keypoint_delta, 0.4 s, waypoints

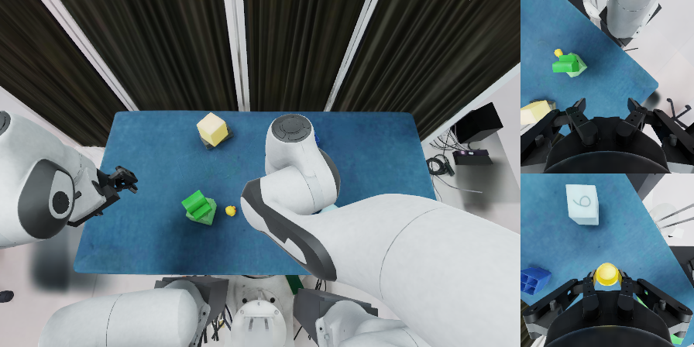R 58 706 222, 1 100 -4, -63 -2 -78, 43. L -352 605 168, 0 100 0, -79 0 -62, 85. Camera 851, 0 93 37, 100 0 0

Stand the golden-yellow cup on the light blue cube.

R632505453473499480523502542 L500500500504500503497500497
